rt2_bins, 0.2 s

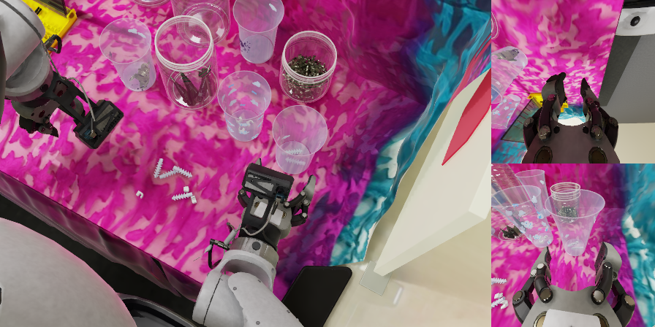R 416 -104 68, 96 14 -23, 14 -99 0, 87. L 301 249 115, 0 -1 -100, -100 9 0, 26. Camera 136 -182 946, 28 15 -95, 48 -88 0

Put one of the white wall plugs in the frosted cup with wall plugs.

0 148 131 121 129 126 127 69 128 128 128 128 128 128 203
